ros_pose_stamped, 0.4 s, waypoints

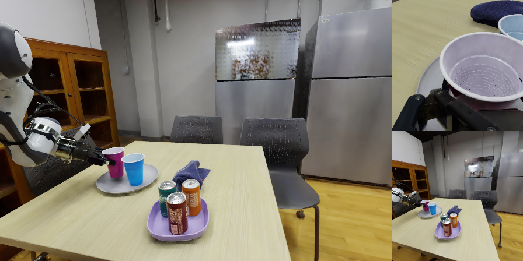R 677 230 95, 45 -78 -43, -86 -50 1, 80. Camera -16 -301 427, 94 22 -26, 21 -98 -4
pose: {position: {x: 0.6770, y: 0.2299, z: 0.0948}, orientation: {x: 0.734, y: -0.417, z: 0.461, w: 0.271}}
gripper: {position: 0.0800}

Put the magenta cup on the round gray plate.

pose: {position: {x: 0.6801, y: 0.2326, z: 0.0582}, orientation: {x: 0.733, y: -0.420, z: 0.465, w: 0.267}}
gripper: {position: 0.0801}
